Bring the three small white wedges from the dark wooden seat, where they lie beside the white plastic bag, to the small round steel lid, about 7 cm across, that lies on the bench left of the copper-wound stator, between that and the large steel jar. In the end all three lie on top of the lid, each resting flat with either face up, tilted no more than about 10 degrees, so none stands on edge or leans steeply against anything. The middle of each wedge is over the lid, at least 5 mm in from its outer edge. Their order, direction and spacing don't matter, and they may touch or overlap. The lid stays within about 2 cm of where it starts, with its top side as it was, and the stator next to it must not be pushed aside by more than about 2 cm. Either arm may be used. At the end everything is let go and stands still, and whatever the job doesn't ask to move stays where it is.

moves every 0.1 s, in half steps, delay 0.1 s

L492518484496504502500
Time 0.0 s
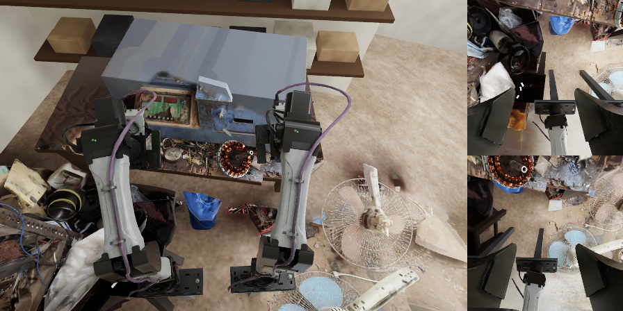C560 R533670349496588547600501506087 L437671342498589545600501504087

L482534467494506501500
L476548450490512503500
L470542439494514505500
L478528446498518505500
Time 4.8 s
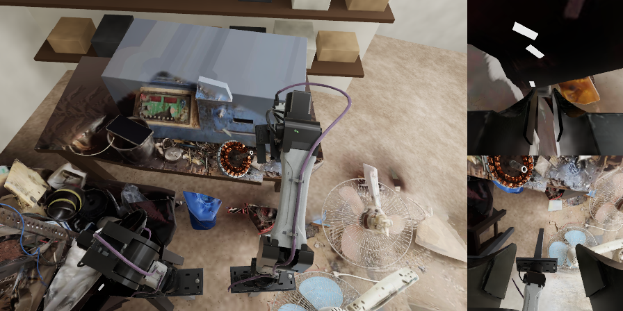C560 R533670349496588547600501506087 L400756278487598485581502441022

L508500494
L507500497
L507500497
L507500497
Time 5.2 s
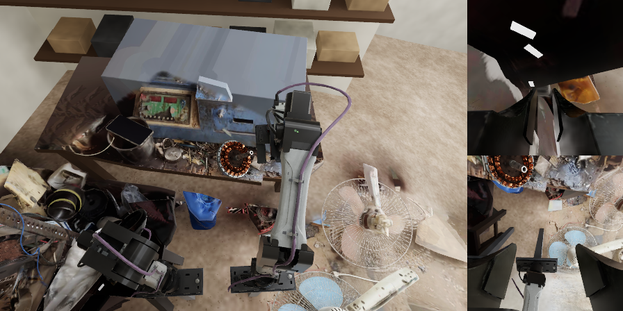C560 R533670349496588547600501506087 L400756277487598484581501441022

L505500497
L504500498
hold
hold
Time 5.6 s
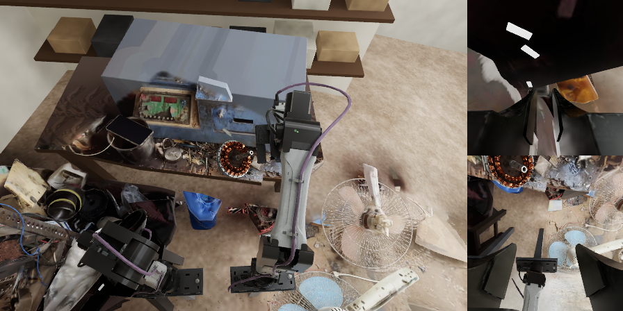C560 R533670349496588547600501506087 L401757277489598484581500441022

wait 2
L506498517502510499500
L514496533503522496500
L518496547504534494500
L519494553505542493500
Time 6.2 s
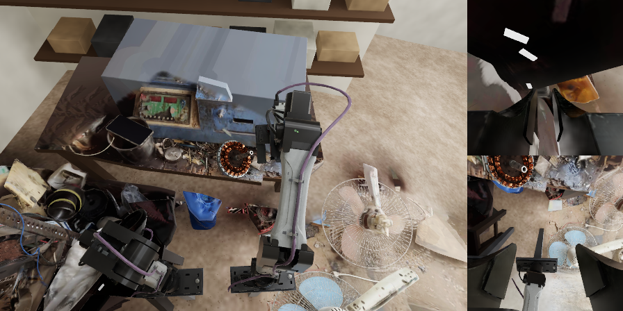C560 R533670349496588547600501506087 L402757278490598483578497437022

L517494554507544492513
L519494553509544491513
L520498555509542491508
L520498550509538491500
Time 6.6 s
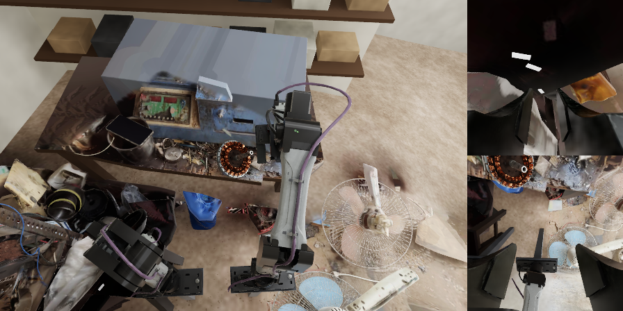C560 R533670349496588547600501506087 L404756284490598485565495424035

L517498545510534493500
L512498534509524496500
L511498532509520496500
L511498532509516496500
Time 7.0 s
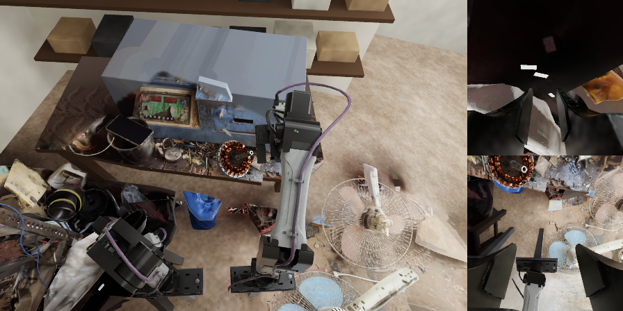C560 R533670349496588547600501506087 L406757289491599487551493414035

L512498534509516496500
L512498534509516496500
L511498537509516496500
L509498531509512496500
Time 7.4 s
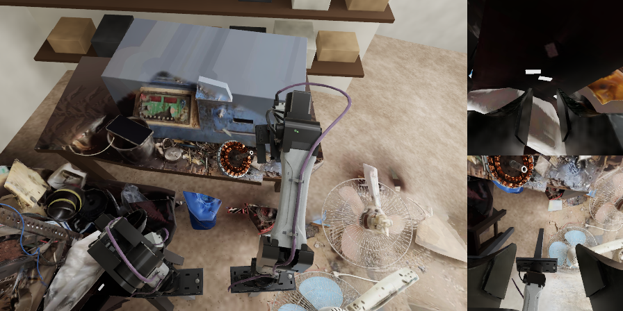C560 R533670349496588547600501506087 L407757291492599488546493411035

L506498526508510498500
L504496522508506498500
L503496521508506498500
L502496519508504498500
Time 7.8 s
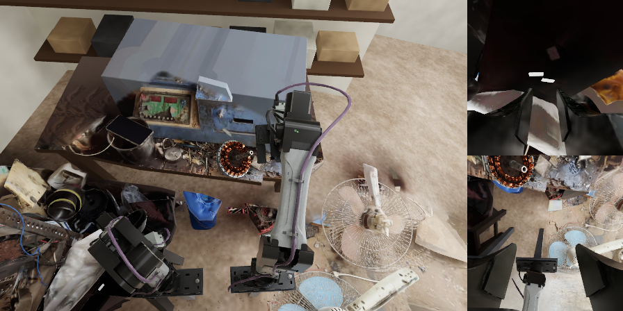C560 R533670349496588547600501506087 L408757292492599489542493410035

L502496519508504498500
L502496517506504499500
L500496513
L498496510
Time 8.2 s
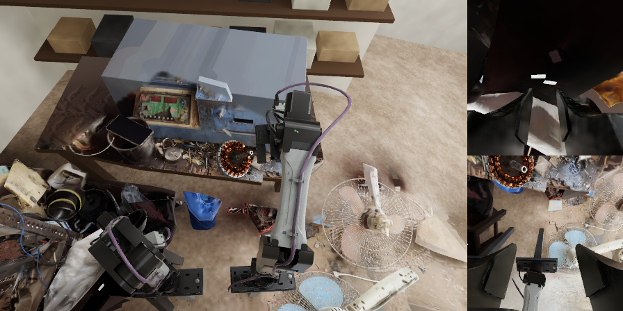C560 R533670349496588547600501506087 L409757294494599491541494409035

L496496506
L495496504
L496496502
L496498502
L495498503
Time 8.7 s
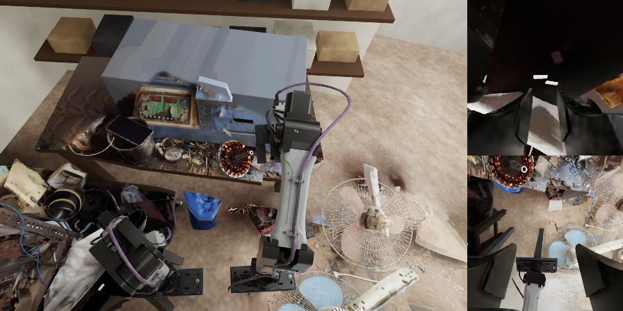C560 R533670349496588547600501506087 L409757294494599492540495409035

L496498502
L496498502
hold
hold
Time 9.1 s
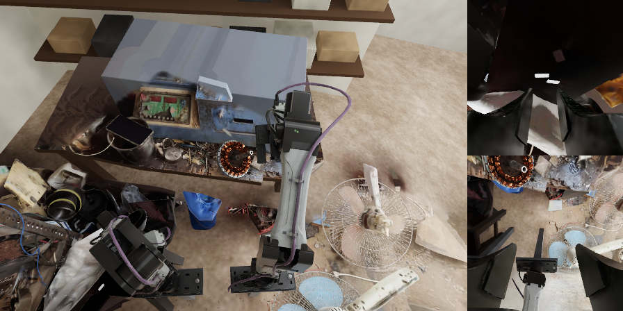C560 R533670349496588547600501506087 L408756295493599492540496409035

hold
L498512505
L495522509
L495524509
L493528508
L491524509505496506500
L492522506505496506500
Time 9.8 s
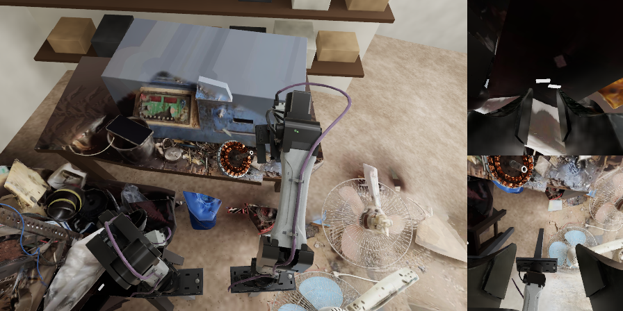C560 R533670349496588547600501506087 L408759295494599492539495408035

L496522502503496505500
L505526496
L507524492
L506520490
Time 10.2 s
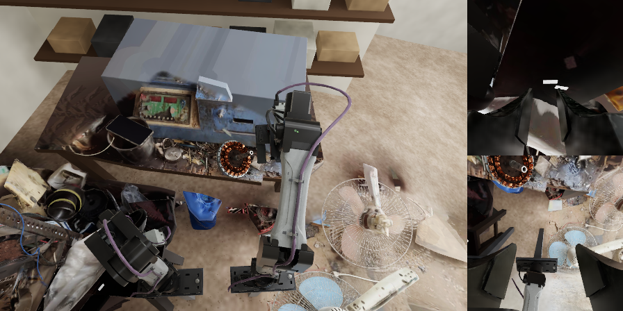C560 R533671349496588547600501506087 L407760297491599494539498408035

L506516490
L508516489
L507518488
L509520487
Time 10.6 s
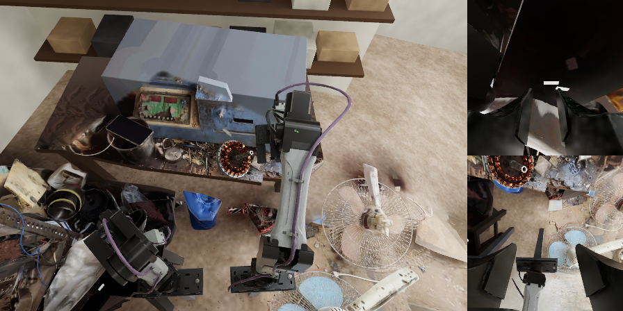C560 R533671349496588547600501506087 L407761297491599494539498408035

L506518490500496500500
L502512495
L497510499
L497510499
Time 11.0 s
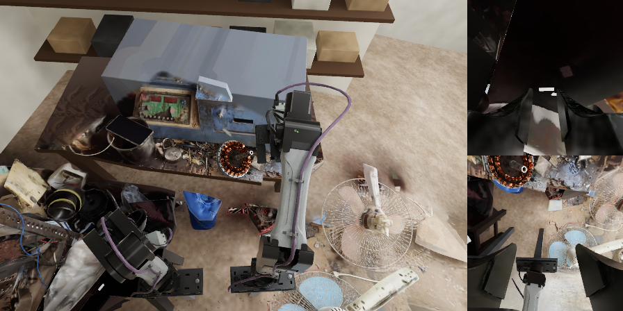C560 R533671349496588547600501506087 L408763296492599494540498408035

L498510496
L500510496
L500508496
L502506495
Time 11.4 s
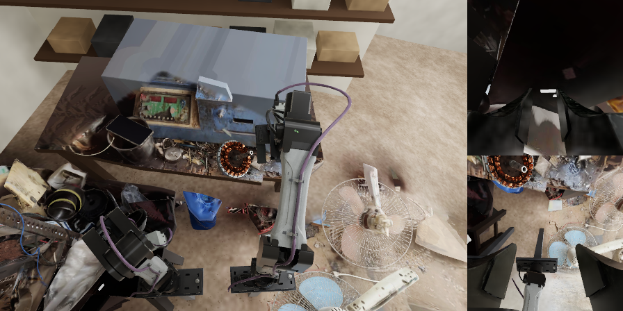C560 R533671349496588547600501506087 L408763297491599494540498408035

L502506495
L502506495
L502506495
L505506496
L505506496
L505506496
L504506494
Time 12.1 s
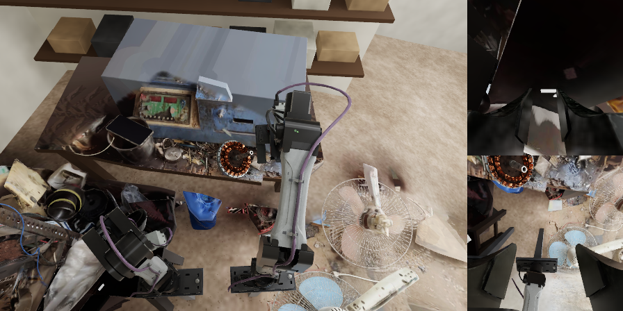C560 R533671349496588547600501506087 L407763297491599495540499408035

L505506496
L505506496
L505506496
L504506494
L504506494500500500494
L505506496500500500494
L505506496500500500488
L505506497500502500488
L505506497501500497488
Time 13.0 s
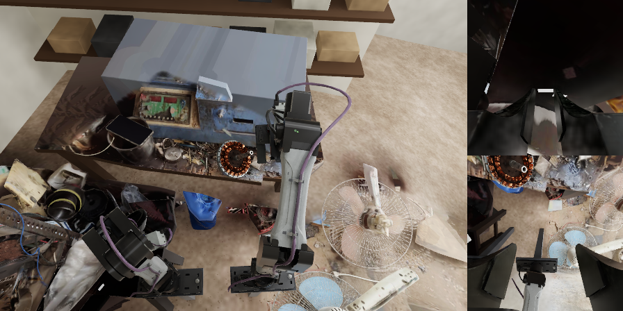C560 R533671349496588547600501506087 L407763296489599494541499409024

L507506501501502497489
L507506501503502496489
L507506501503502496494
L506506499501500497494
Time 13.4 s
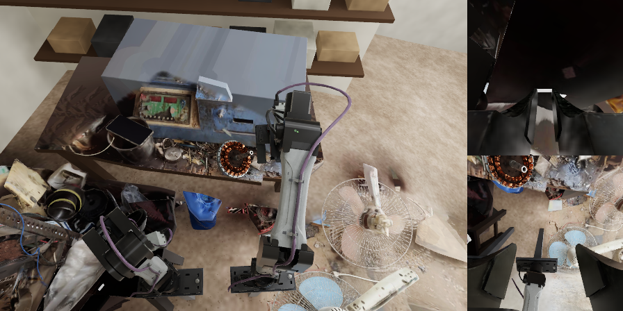C560 R533671349496588547600501506087 L407763296489599493541498409020

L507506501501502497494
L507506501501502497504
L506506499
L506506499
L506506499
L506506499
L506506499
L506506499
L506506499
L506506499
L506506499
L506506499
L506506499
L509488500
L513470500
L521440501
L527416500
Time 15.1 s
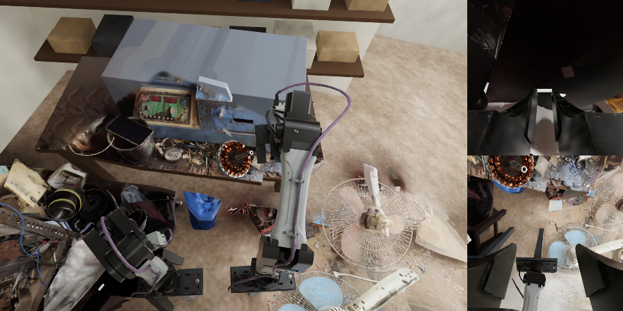C560 R533671349496588547600501506087 L408762296489599494540499409021

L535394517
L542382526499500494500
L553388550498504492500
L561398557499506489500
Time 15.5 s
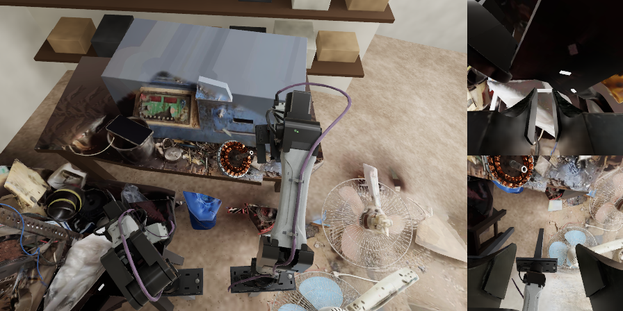C560 R533671349496588547600501506087 L410749301486599498537503407021

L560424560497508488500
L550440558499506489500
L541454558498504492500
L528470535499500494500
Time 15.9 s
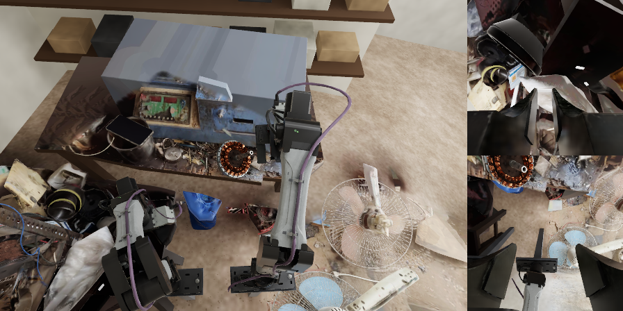C560 R533671349496588547600501506087 L417736316489599502528505404021

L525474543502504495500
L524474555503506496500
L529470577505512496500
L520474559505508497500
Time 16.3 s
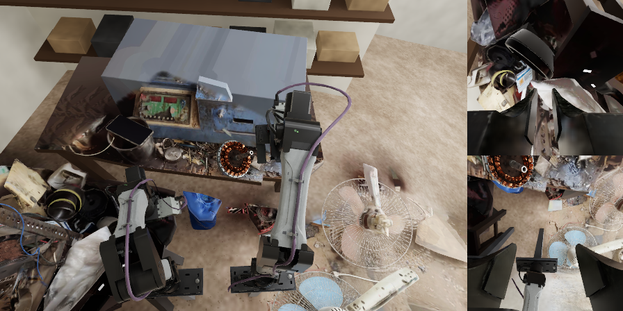C560 R533671349496588547600501506087 L421734322490599502525504403021

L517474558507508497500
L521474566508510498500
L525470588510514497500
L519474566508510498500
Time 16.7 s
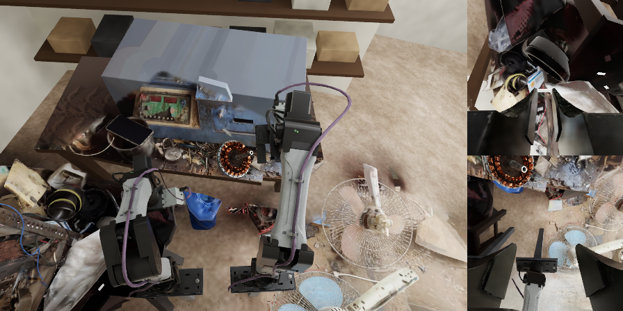C560 R533671349496588547600501506087 L424732334491600505517506402021

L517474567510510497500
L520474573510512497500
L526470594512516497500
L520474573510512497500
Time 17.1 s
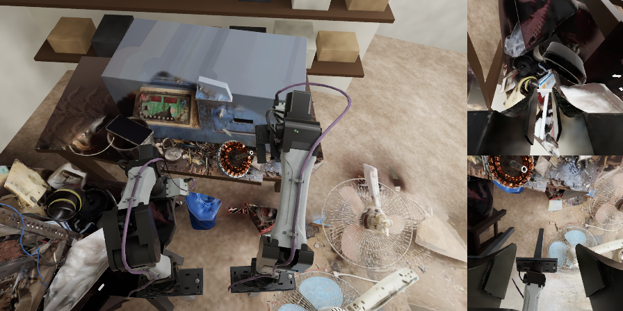C560 R533671349496588547600501506087 L427731344493599508511509401021

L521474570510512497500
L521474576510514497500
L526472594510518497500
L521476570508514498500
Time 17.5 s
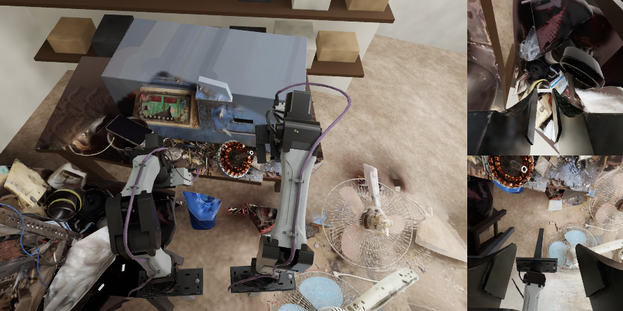C560 R533671349496588547600501506087 L430729356494599512506512401021

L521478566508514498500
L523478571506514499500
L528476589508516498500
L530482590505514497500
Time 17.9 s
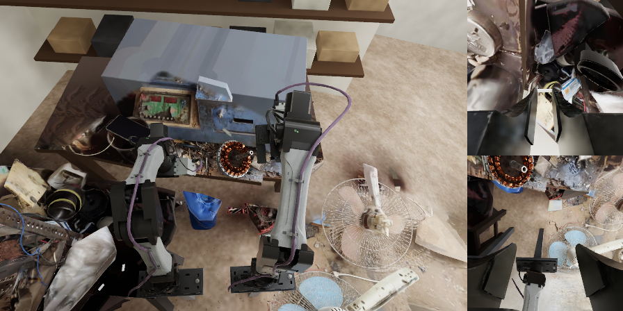C560 R533671349496588547600501506087 L433728367495599516501516401021

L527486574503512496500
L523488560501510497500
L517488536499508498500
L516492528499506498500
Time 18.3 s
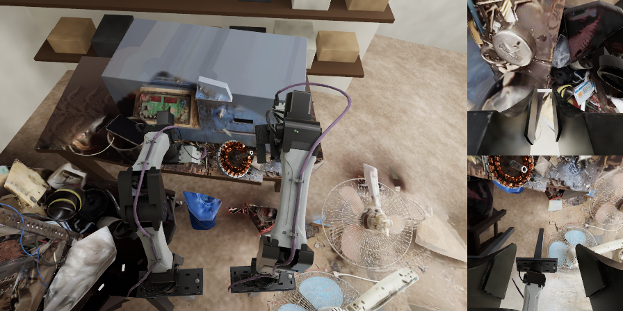C560 R533671349496588547600501506087 L435728379496598519497519402021

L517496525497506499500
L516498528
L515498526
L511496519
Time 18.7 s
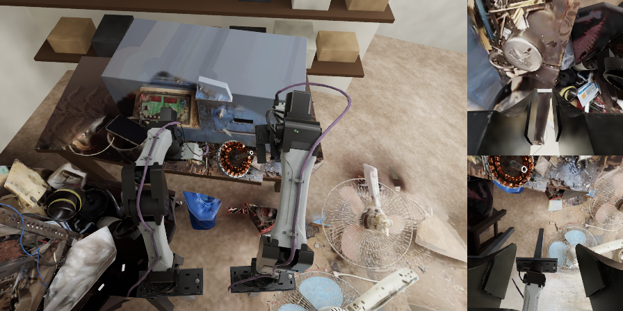C560 R533671349496588547600501506087 L437729384496598519495519402021

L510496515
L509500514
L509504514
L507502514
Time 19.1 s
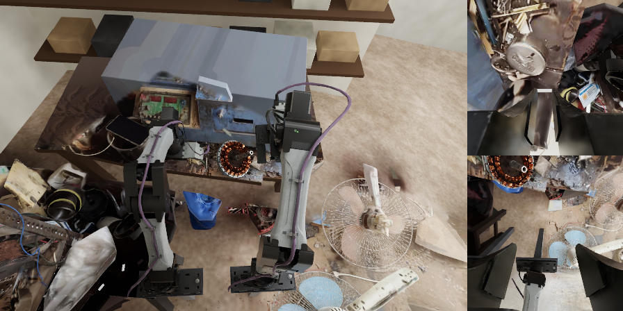C560 R533671349496588547600501506087 L438731385496598518495517402021

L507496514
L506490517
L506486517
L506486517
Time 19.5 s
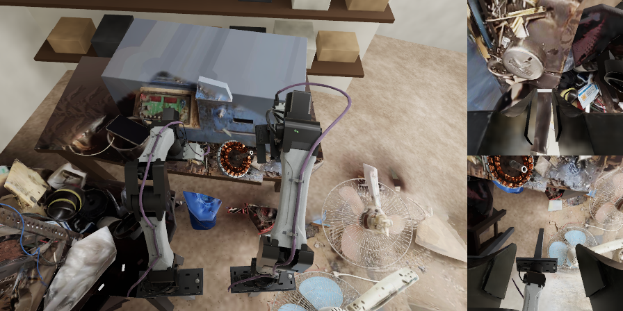C560 R533671349496588547600501506087 L438732385497599516495516401021

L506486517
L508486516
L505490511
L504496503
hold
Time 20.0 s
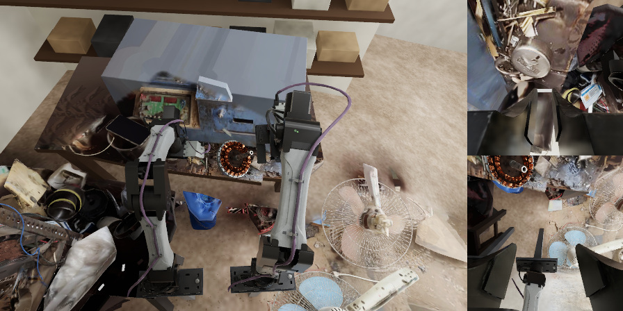C560 R533671349496588547600501506087 L439731387497598519494518402021

hold
L502508508
L502516517
L503524521
L503528516
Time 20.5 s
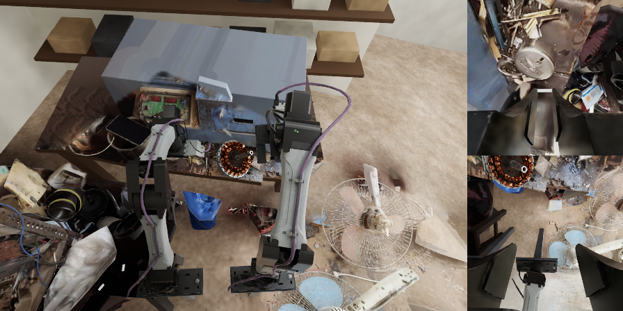C560 R533671349496588547600501506087 L439732389497598518494518402021

L503522510
L502514508
L501508511
L500510509
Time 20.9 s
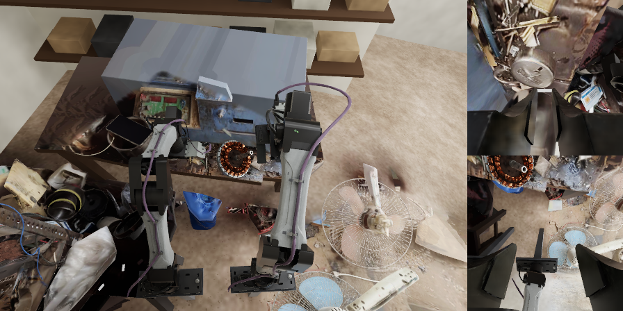C560 R533671349496588547600501506087 L439736389497599516494515401021

L501512506
L500514504
L501514502502500499514
L500516500502500499509
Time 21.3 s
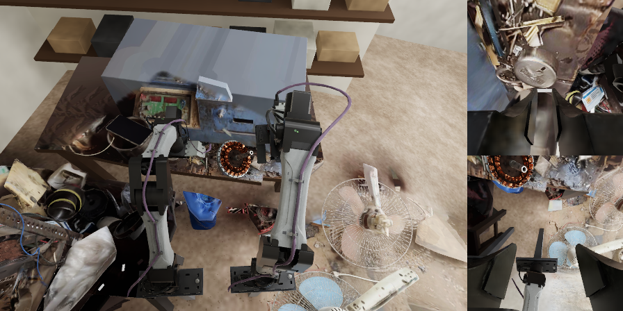C560 R533671349496588547600501506087 L439736390497598517494517402022

L501516497500500500505
L501516497
L500516496
L500516496
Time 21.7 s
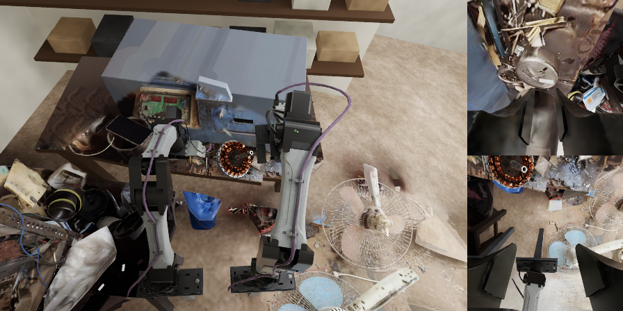C560 R533671349496588547600501506087 L439736391497598518494518402029

L500514496
L500500496
L498484496
L498462483
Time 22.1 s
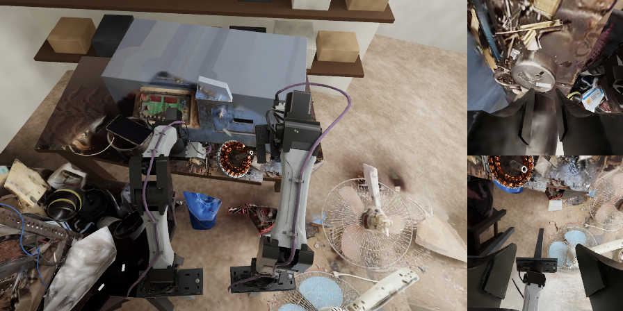C560 R533671349496588547600501506087 L439737390497598517494517402029

L498442472
L491430449502492499500
L483418424502482499500
L480416423504476498500
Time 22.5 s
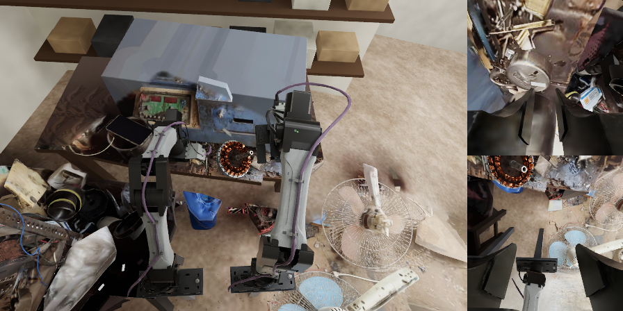C560 R533671349496588547600501506087 L439736387497599515495515401029

L476424418505470497494
L468442411503462496494
L463456409499462498494
L459460411501456497500
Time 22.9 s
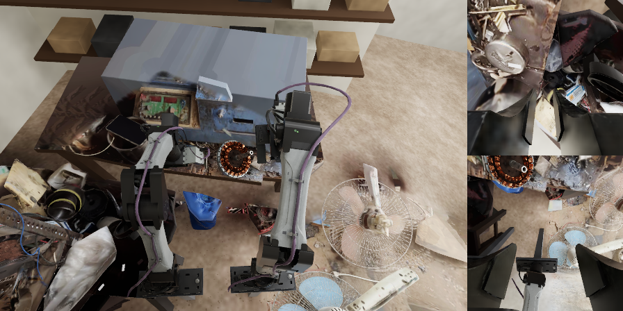C560 R533671349496588547600501506087 L438730375497599515506515401024

L460462408501454497500
L466464421504460498500
L464464422504456498500
L463468418504452498500
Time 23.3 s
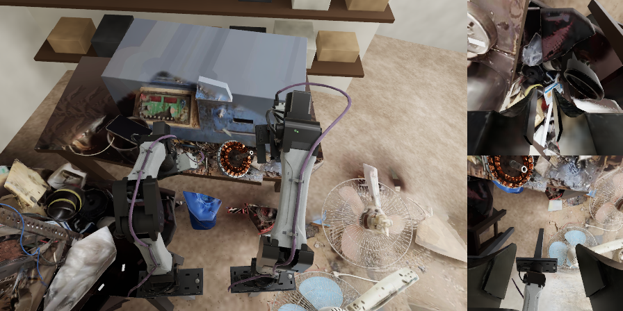C560 R533671349496588547600501506087 L434730363497599512525512404022

L468470433504460500500
L466470430504456500500
L466472425504454500500
L469474437503462501500
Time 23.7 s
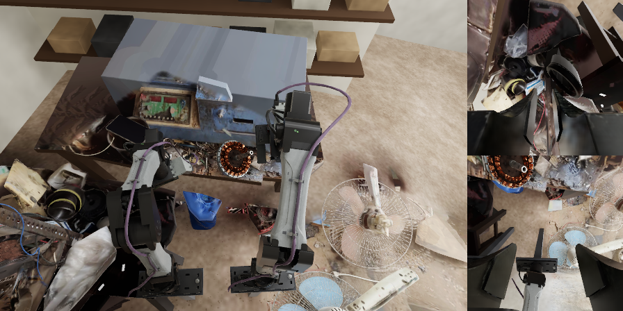C560 R533671349496588547600501506087 L430730352496599510543510410022

L470474433503458501500
L469474426503454501500
L464480407500446500500
L462478403502444499500
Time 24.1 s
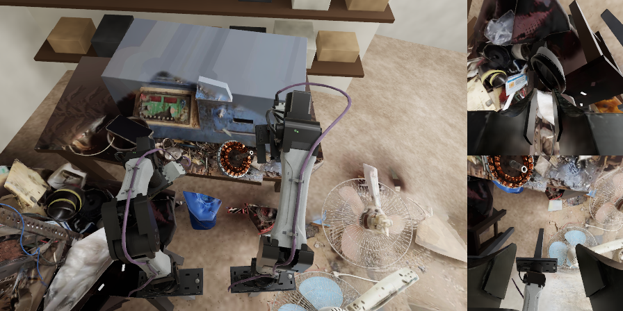C560 R533671349496588547600501506087 L427730343496600508560509420022

L464478402499444498500
L469480399498444496500
L471484399496444497500
L474486397496444495500
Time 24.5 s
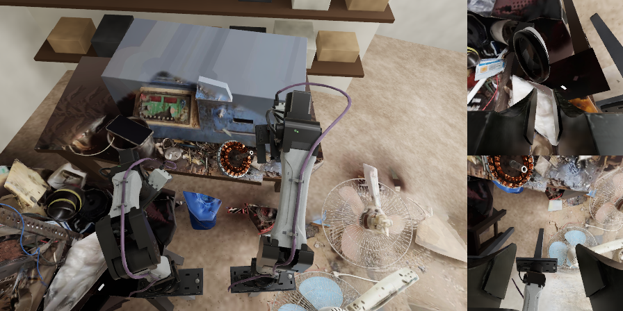C560 R533671349496588547600501506087 L421730329495600506579507440022

L476486396497446495500
L478486395497446495500
L492484424498462496500
L493486426498464496500
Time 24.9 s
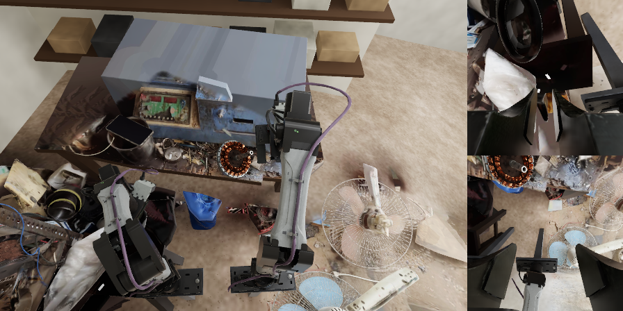C560 R533671349496588547600501506087 L415731315496600503593505464022

L490488420497462495500
L492488424498466496500
L490488420498466496500
L491488418498466496500
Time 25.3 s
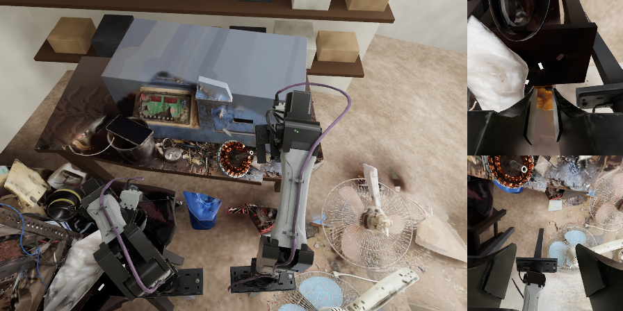C560 R533671349496588547600501506087 L412731306498600502598503481022

L492488419497468495500
L490488416496470495500
L492490415497474495500
L493490417498476496500
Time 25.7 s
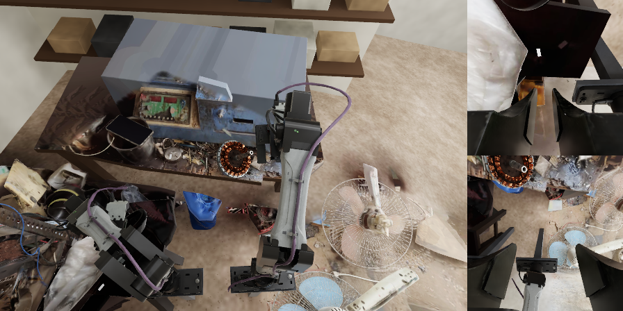C560 R533671349496588547600501506087 L409732296499600501600501498022

L493492417498478496500
L494490419498482496500
L500490440498446496500
L508490467498414496500
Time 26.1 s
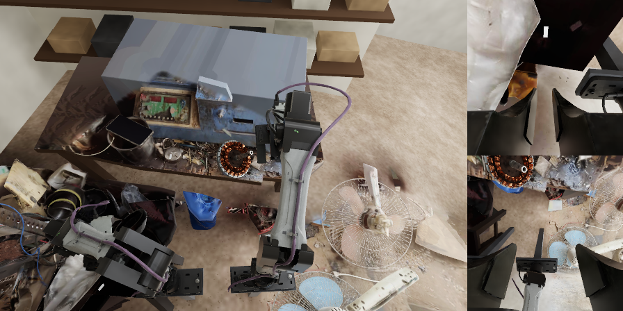C560 R533671349496588547600501506087 L404732282500600500598500518022

L512488488498386496500
L506484495500366500500
L500480496499354503500
L499480498500350504500
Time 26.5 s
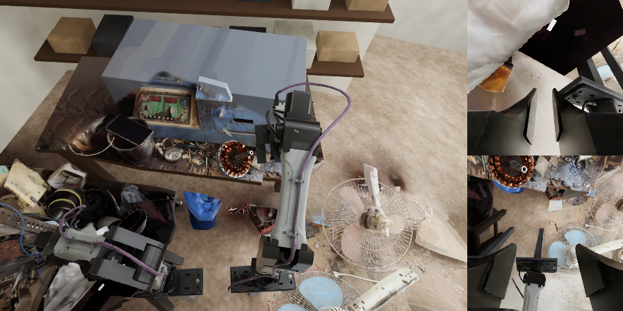C560 R533671349496588547600501506087 L406733279503600499577498564022

L498482501499348503500
L497482504499348503500
L495482504499346503500
L495482504500346504500
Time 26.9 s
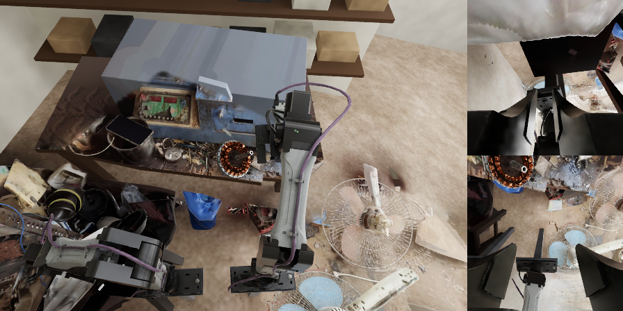C560 R533671349496588547600501506087 L407733279503600500516499599022

L493482503500346504500
L495482503499346503500
L499484503499346503500
L504484503497346504500
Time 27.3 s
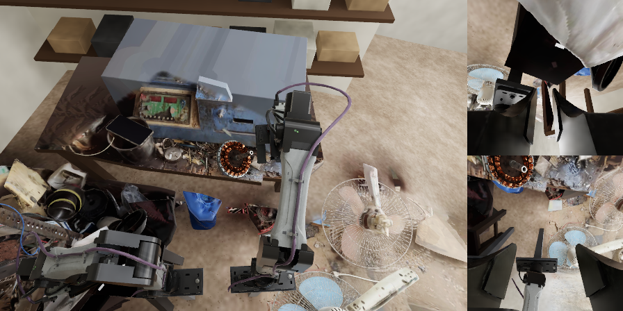C560 R533671349496588547600501506087 L405733280503600501445501584022

L505482502499346503500
L504482500499346503500
L507500510504384500500
L512518521509424496500
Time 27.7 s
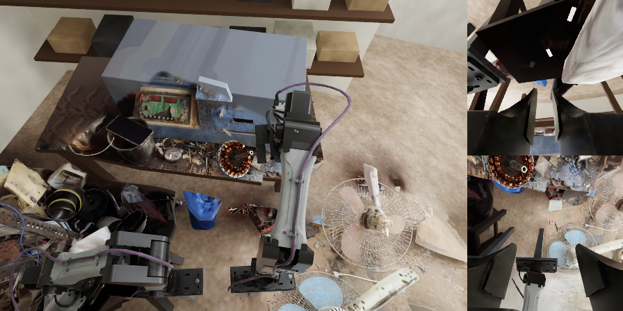C560 R533671349496588547600501506087 L404733281500600501406500535022

L509544531518452496500
L497558535525464501500
L489546528521476503500
L482550522525478506500
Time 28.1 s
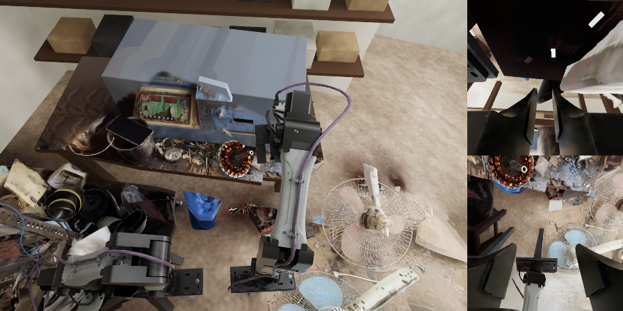C560 R533671349496588547600501506087 L408741285505600509400504503022

L472550516525480510500
L478552510524480508500
L477544507521484507500
L470532503517486512500
